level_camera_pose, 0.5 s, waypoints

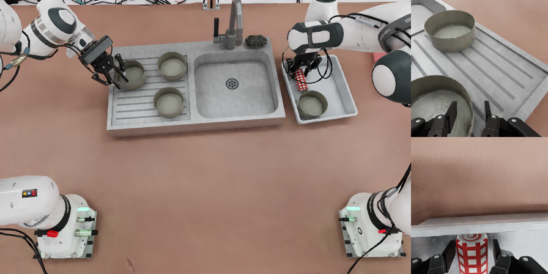R 395 1021 682, 4 98 -18, 99 -2 13, 55. L -333 928 585, 55 71 -44, -63 0 -78, 41. Camera 1037, -1 93 36, 100 1 0
R599755420504598482599498513055 L417732396555571456437500422041

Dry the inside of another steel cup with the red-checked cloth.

R598755420502598483599500512051 L416732397555571456437500422036
